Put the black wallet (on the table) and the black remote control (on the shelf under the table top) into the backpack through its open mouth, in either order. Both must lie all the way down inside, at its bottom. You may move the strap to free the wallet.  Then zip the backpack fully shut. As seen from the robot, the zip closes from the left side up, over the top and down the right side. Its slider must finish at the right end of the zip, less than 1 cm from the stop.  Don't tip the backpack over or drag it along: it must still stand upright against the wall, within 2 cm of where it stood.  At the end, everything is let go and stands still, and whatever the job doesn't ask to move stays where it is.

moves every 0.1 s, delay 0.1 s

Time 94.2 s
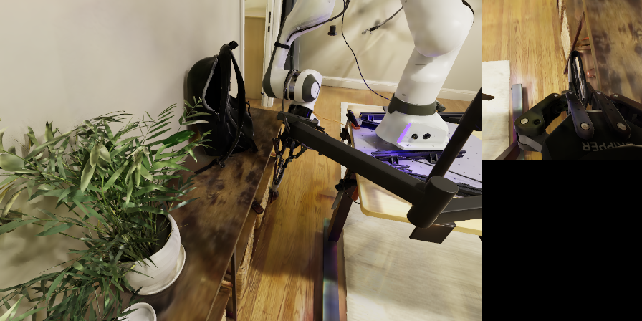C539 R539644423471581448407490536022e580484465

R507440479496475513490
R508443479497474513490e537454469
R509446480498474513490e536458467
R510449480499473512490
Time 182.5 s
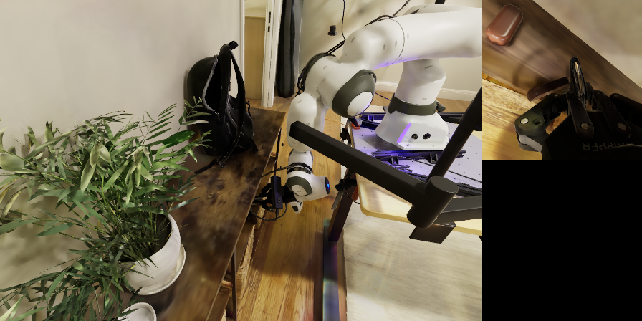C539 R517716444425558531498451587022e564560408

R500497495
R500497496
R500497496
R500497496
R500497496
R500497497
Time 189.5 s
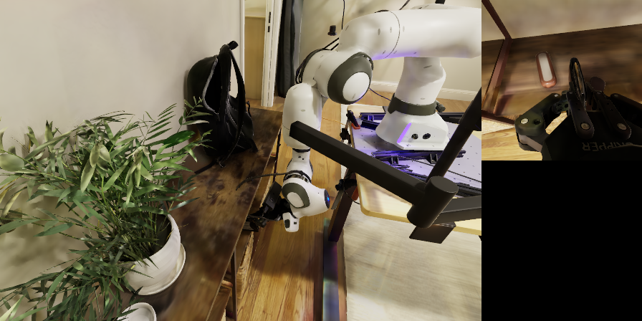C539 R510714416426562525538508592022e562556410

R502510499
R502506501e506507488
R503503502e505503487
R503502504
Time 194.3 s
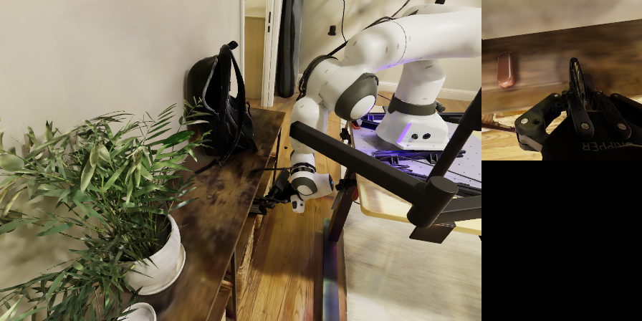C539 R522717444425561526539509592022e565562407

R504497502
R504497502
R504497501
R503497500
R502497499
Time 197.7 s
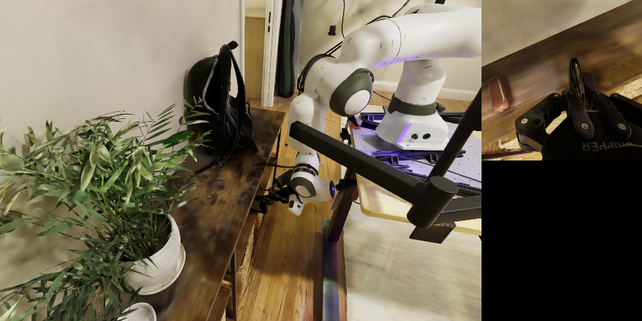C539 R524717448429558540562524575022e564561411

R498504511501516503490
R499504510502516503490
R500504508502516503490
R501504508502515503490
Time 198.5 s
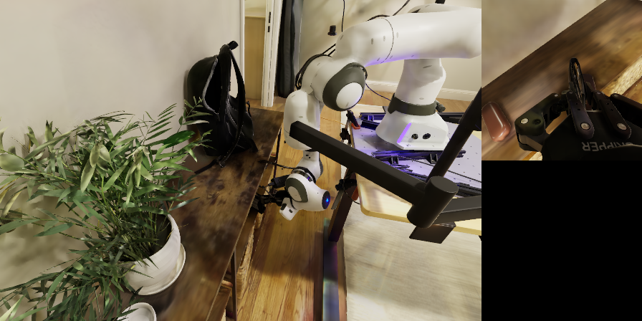C539 R523716449438555556577530556022e562561416

R503509509503508501490
R504509509503505500490
R505509508503504500490
R505509508503504500490
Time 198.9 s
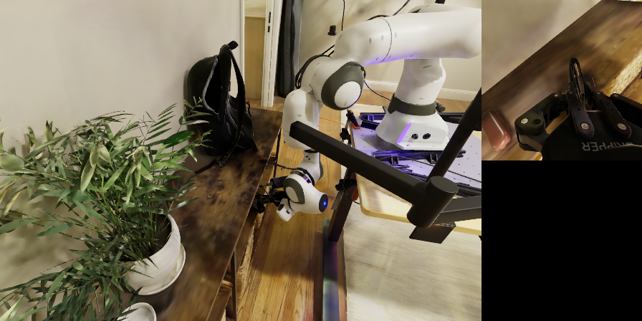C539 R523716450441555559580532551022e562562417

R504508507503504500490
R503508506503503499490
R502507504
R501504502
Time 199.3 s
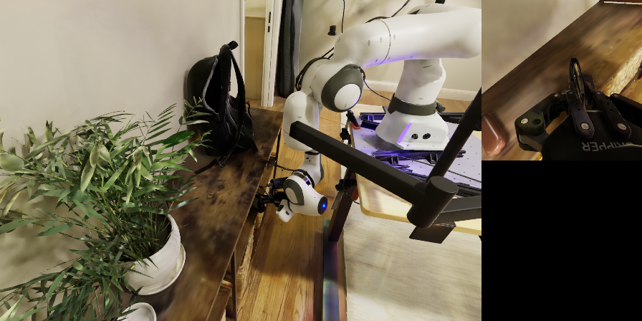C539 R524717451442554562581531549022e563564417

hold
hold
R499498499
R499498499
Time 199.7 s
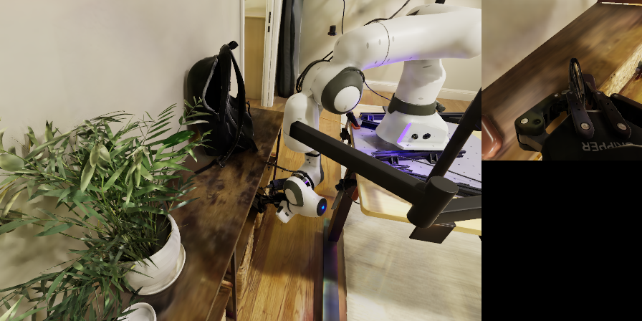C539 R524719452443553563582530549022e564565418

R499498499
R500498499
R500498499
R500498499
R500498499
R500498500
R498497499500497500490
R497496498500495500490
R496495497500491500490
R494494496499487500490
R494492495500485500490
R494490495500485501490
R495486495501486500490
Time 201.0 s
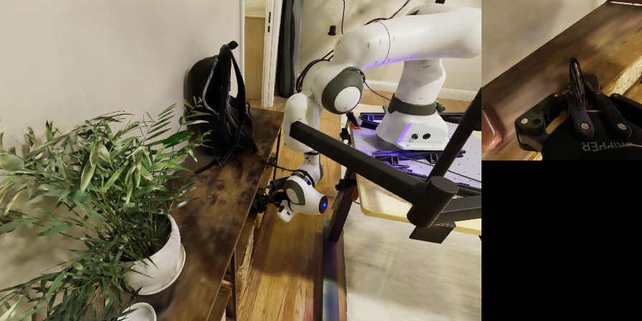C539 R523718451438553558577528558022e564564417

R495483496502487500490
R496480499503487499490
R495477501504486498490
R497477506506485496490
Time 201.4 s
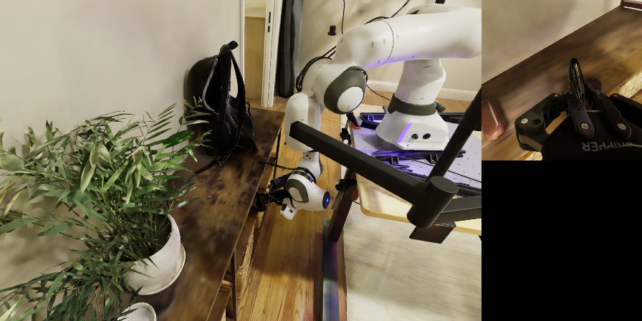C539 R522715451433552554572525565022e563563415

R498476511507484494490e493477496
R503478514508484491490e492477498
R507480516509485489490
R512483516509486488490
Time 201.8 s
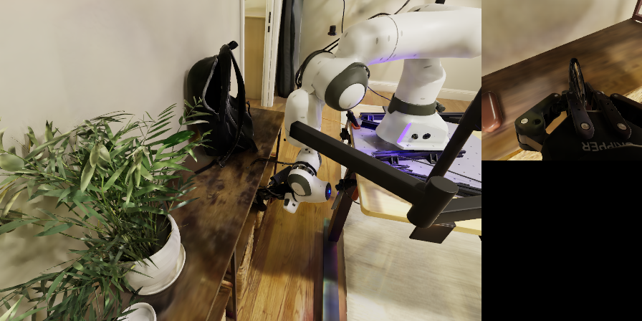C539 R521710456429552548562514577022e562558414

R516486514508487486490
R520489510507487485490
R522489507507487484490
R524490503507487483490e496479493
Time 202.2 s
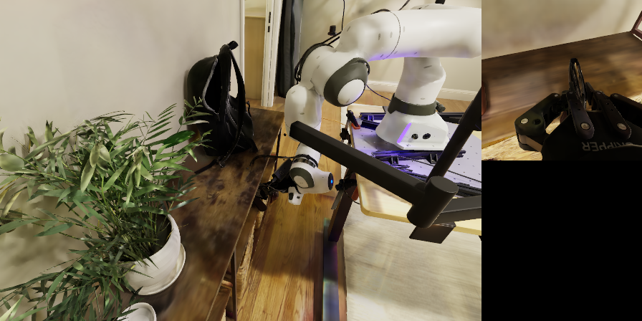C539 R526707461431555546555499584022e561554413

R525491500506487483490e497480492
R527494498506487483490
R527496498505487483490
R528501497505486484490
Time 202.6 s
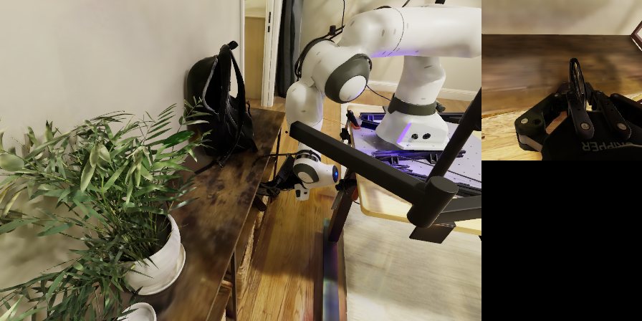C539 R532707461434561544546486588022e560552412

R527505496505486484490
R527511496505486484490
R527516496505486484490
R527521498505486485490
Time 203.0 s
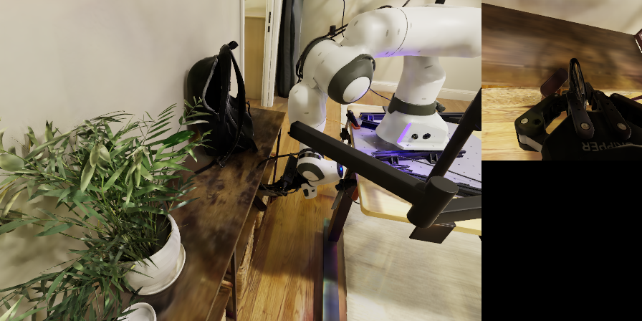C539 R540709460438568540532476591022e561552409

R528525499505486485490
R526528501505486486490
R523530501505487487490
R518531501504488488490
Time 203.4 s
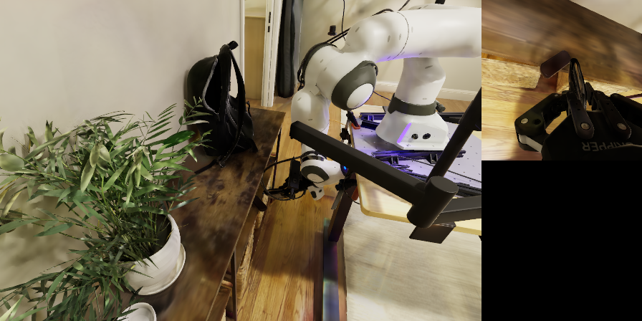C539 R548714458443573537518467593022e563555407

R515531501504489489490e508525503
R512530502503489490490e507524506
R510530502503490491490
R508530501502491491490
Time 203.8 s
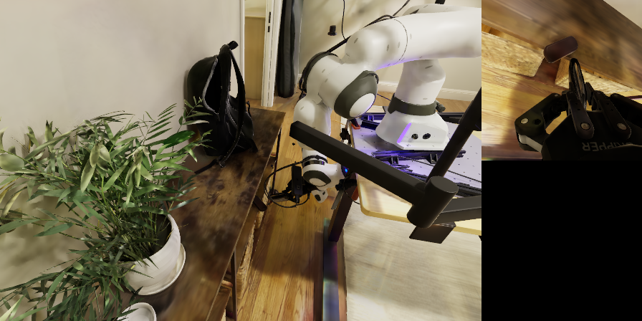C539 R553721458445576535505461592022e565561407

R507530501502492491490
R504529500502492492490
R502527500502492492490e501516522
R502521501501494494490
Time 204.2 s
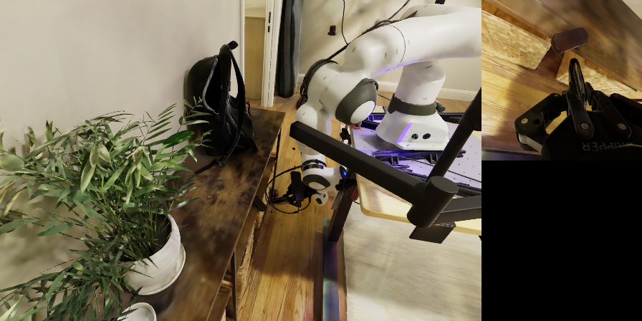C539 R554727457447577534497458591022e566565408

R501519501500495494490
R500516501500496494490
R499516500500496494490
R498514498500495495490
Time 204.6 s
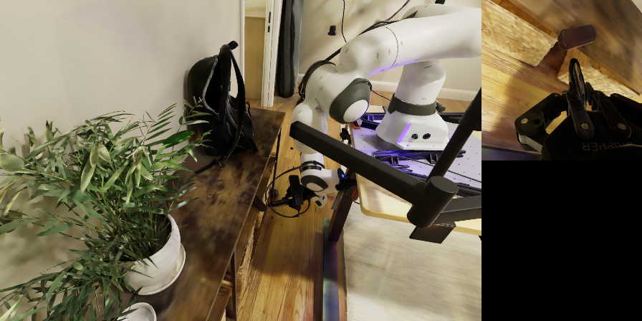C539 R553731456448579533492456590022e565567414

R498513497500495495490
R498512497500495496490
R500510498500496496490
R501508499499497497490
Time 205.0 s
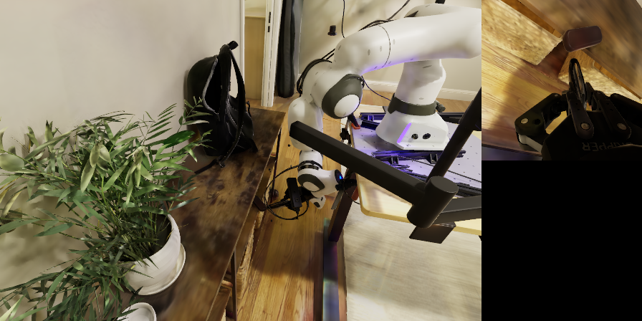C539 R552732455449579533488455589022e564567420

R502507501499498497490
R503506500499498498490
R504506500498498498490
R504506500498498498490
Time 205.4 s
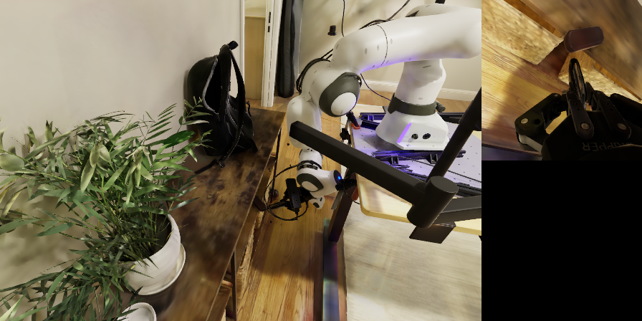C539 R552733455449580533487455588022e564567422

R504506501
R503505502
R502504501
R501502500
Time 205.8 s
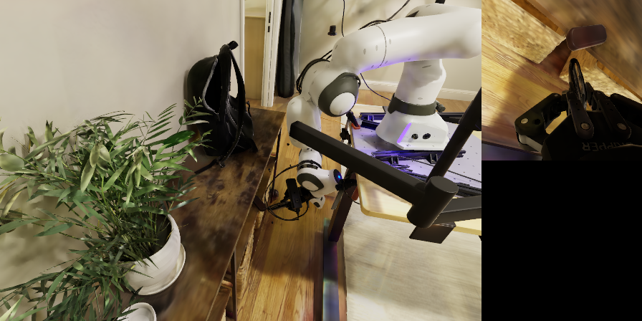C539 R552734455450581531485456589022e564568423

hold
hold
hold
hold
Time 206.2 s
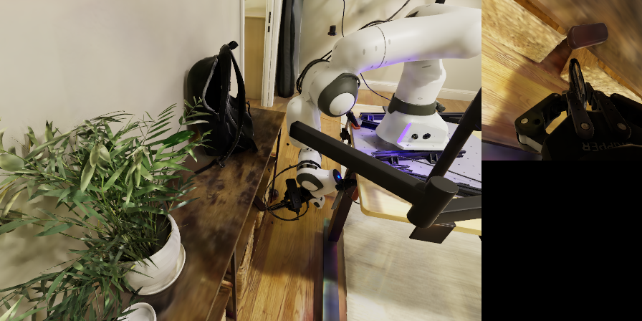C539 R552734455450581531485457589022e564568424

hold
R498499500
R496499500501500501490
R493500500
R490500500501499502490
R489500501501499503490
R488500502501499503490
R488499505502500503490
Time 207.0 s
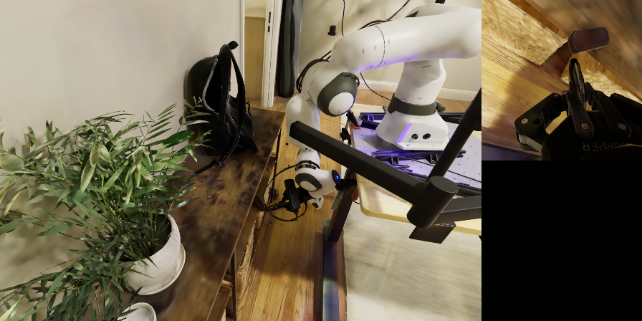C539 R550735454449581530485457589022e564568425

R488499505502500503490
R488498504
R489498502e500500502
R489498502e500500499
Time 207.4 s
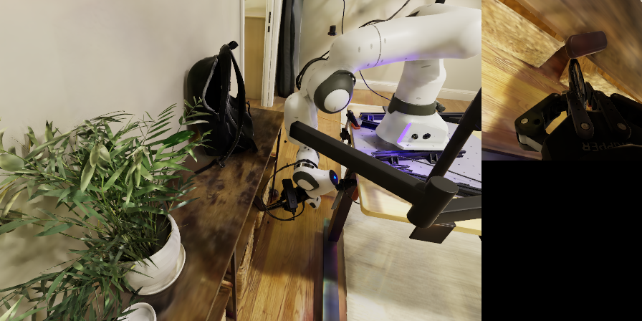C539 R547735455448580531486456589022e564568429

R490498502
R493498502
R496499502
R498499502
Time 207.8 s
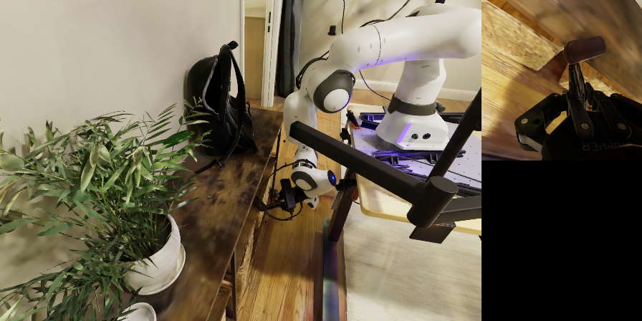C539 R545735455447579531486456589022e564568429

R499499502e500500496
R499499502e500500496
R499499502
R499499502
R499499502
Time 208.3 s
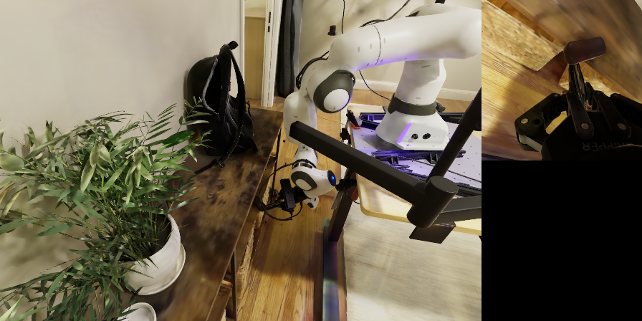C539 R545735455447579531486456589022e564568429

R500499502
R500499502
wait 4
R500498501
R500497500
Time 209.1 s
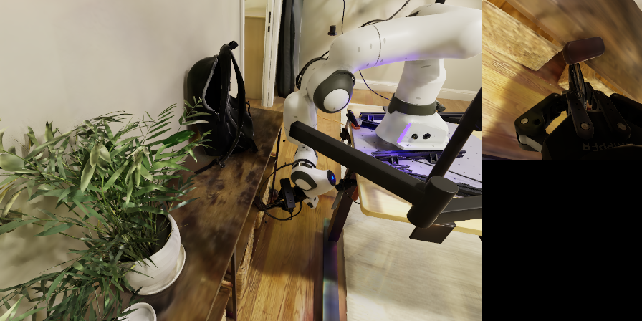C539 R544734456447579531486455588022e564568429

R499495500
R499494500e498495488
R499492500e498494486
R499491500
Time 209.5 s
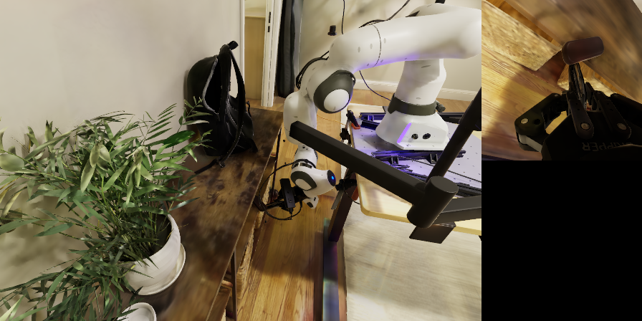C539 R544734456447579532486455588022e564568429

R500491499
R500490499
R500489500
R500488500e496488488
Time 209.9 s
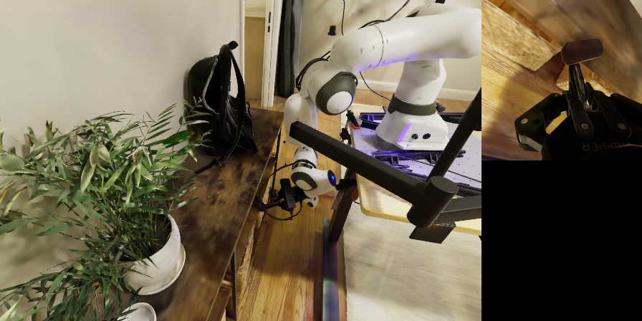C539 R544734456446578532484454587022e564568426

R500487499e495488487
R499486499
R499486498
R498486498
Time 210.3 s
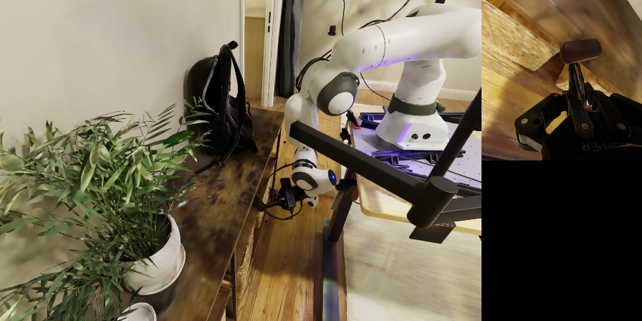C539 R544733456446578532484454587022e564567424

R498486499
R498486499
R498486499e495486489
R498485499e495486488
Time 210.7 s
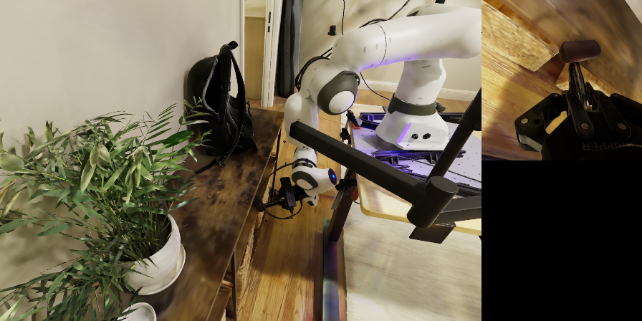C539 R544731456446578532484454587022e563566423

R497485498
R497486498
R497487498
R498487498498502499490
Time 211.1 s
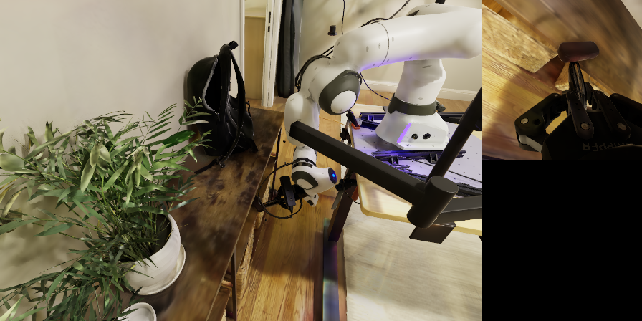C539 R543730456446578532484454587022e563565421

R498487498498502499490
R498487498498502499490
R498487498
R498487497
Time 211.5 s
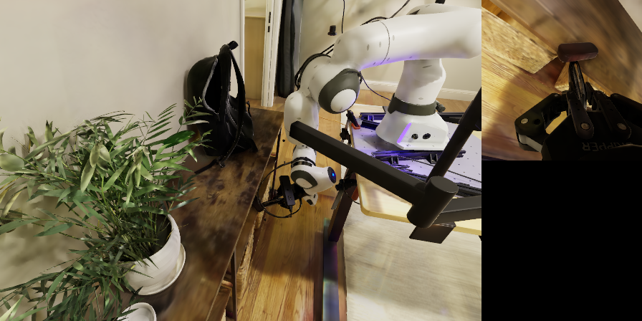C539 R542728456446578532485454587022e563564421

R499489498e497489490
R500490498e497490490
R501491498
R501492498
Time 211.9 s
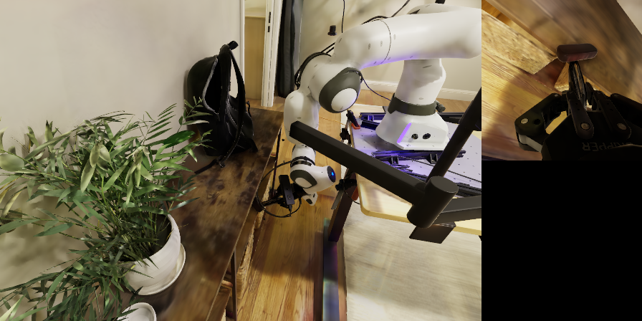C539 R541727455446578532485454587022e562563420

R502492498
R502493499
R502495499
R501497500
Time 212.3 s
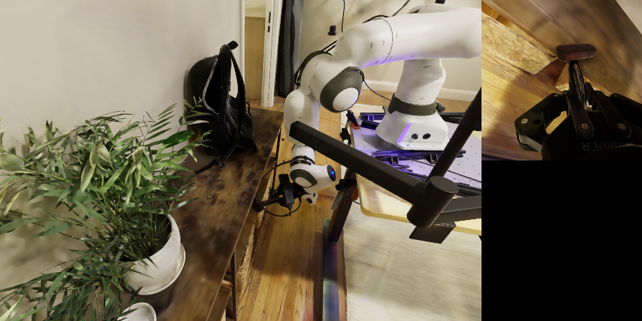C539 R542726455446578531486455588022e562562419

hold
hold
hold
R500502499
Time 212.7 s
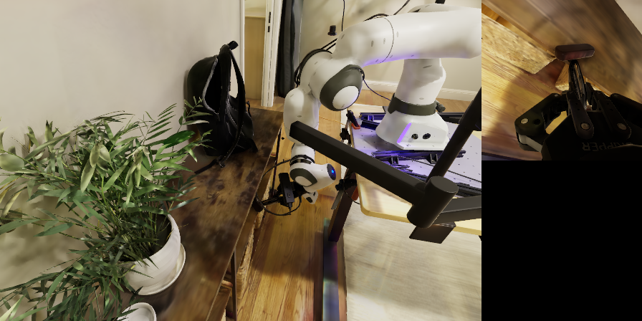C539 R542725455447579532486455588022e562560418

R500502499
R500502499
R500502499
R500502499
R500502499
R500502499
R499501499500500499490
R498500499
R496498498500500498490
R495497498500499497490
R493496498500499497490
R491494499500499497490
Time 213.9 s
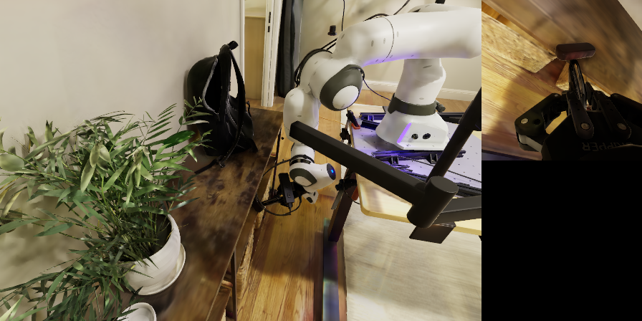C539 R542725455448580531486456589022e562560418

R491494499500499497490
R491494499500499497490
R491494499500499497490
R491495499500498497490
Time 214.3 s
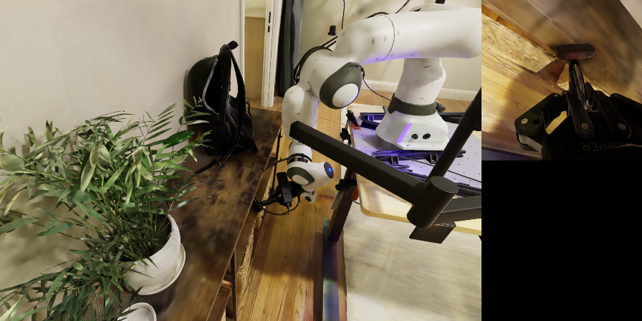C539 R541724454450581531485457589022e561559418

R491495499500498496490
R491495500500498496490
R491495500500498497490
R491495500500498497490
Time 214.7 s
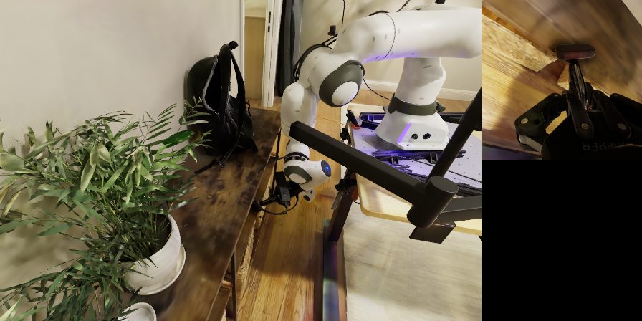C539 R540723454452582531484458589022e560557418

R492496499500498497490
R492496499500498496490
R491496499500499496490e496493512
R491496500500499497490e496493514
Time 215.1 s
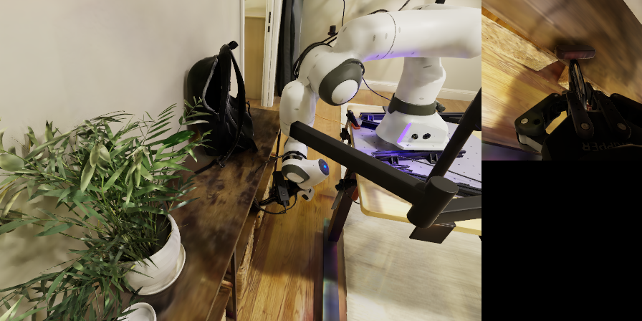C539 R539722453454584530483458589022e560556418

R491496501500499497490
R492496501500499497490
R493497501
R494498500
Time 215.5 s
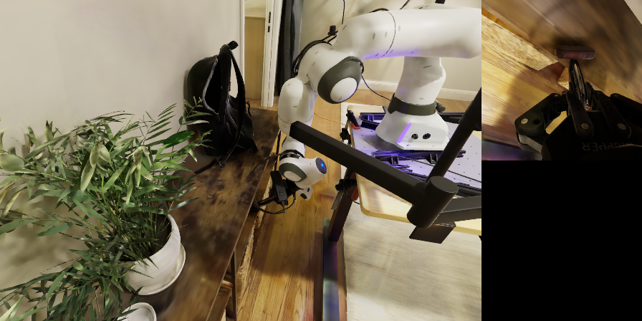C539 R537721453456584530481458589022e560555419

R495498500
R496499500
R497499501
R497499501
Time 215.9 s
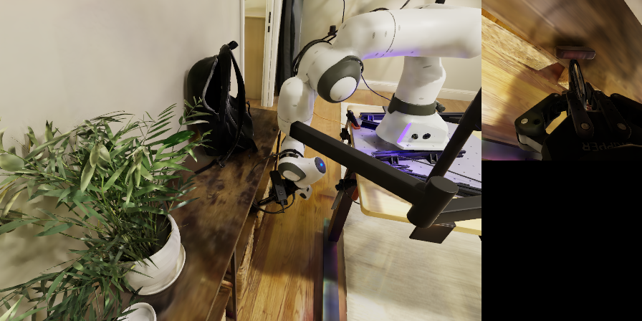C539 R537721453456585530481458589022e559555420

R497499501
R497499500
hold
hold
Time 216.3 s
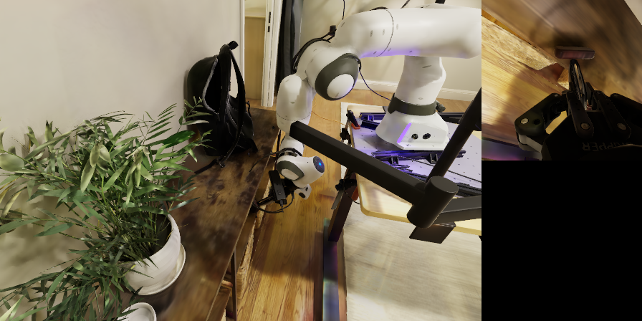C539 R536721453457585530481459589022e559554422

R501501498
R501501498
R501501499
hold
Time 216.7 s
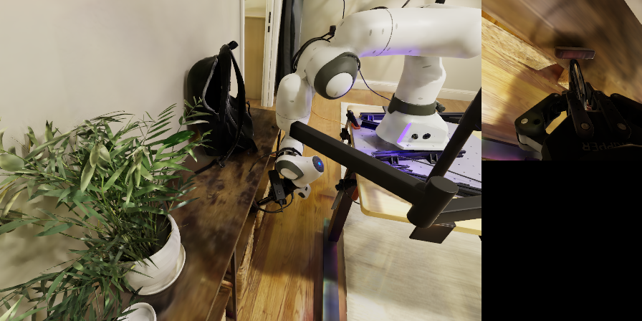C539 R536721453457585530480459589022e559554422

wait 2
R501500499498503501490
R500500498497506501490
R500500497495509502490
R499499497494511503490
R498499498494512503490
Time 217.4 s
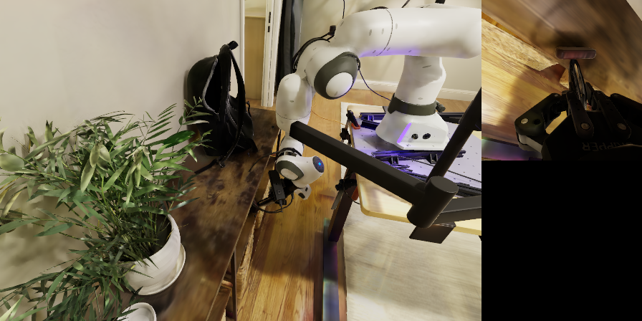C539 R536721452457586529483461591022e559554423

R497498499494513503490
R496497499494513504490e497494521
R496497499493513504490e497494521
R496497499494513504490
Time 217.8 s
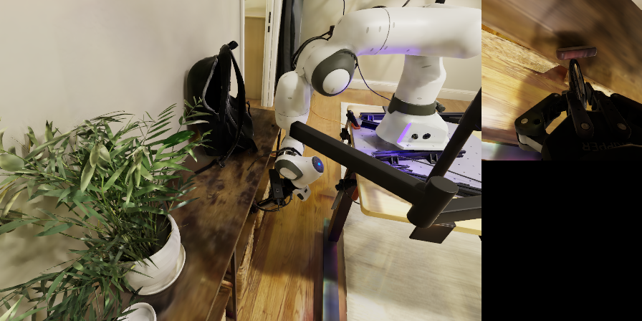C539 R536721450458586528494467594022e558553426

R496497500494513504490
R496497499494512505490
R496497498494512505490
R496497498495511504490
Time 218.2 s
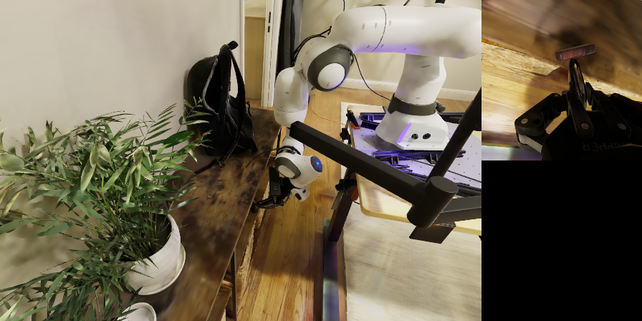C539 R535721450459587528504471596022e558552430

R495496499496509504490
R495496500498506503490
R495496501499505503490
R497497501499504503490
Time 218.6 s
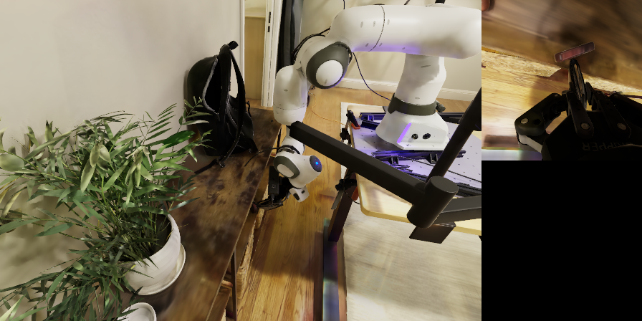C539 R534721449459587527510475596022e558552432

R498497501499503502490
R499498501500503502490
R499498502500503502490
R499498502500502502490
